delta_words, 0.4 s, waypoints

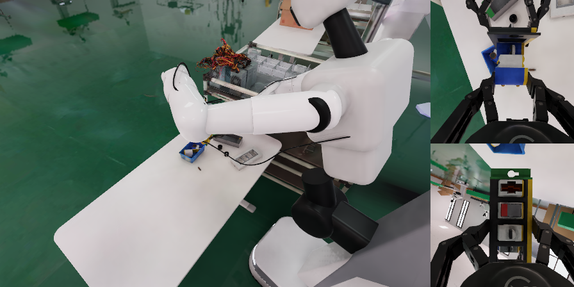R -37 785 847, -85 38 -37, 49 31 -82, 64. L -86 735 798, 10 91 40, 51 30 -81, 48. Camera 997, 0 71 70, 100 0 0

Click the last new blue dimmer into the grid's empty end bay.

R right 0 tipaway 0 close 16 L right 2 up 1 away 3 tipaway 0 close 16
